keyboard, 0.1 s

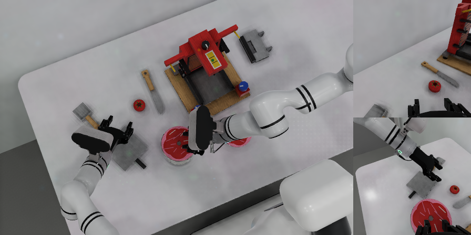R 31 1250 236, -50 87 3, 6 0 100, 28. L -161 1352 305, 24 65 72, 95 0 -31, 53. Camera 1420, 0 97 23, 100 0 0

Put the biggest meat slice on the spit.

L> s1 x1
